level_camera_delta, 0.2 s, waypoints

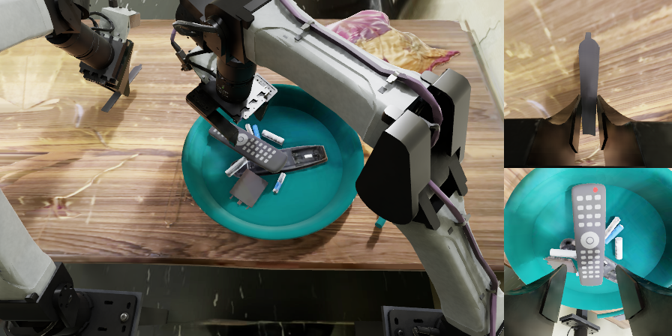R -28 497 326, -16 98 13, 66 1 75, 70. L -298 536 457, 14 92 36, 92 0 -38, 21. Camera 599, -2 90 44, 100 2 0

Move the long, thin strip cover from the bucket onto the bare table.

R490514505502497500501 L495515499501496499479
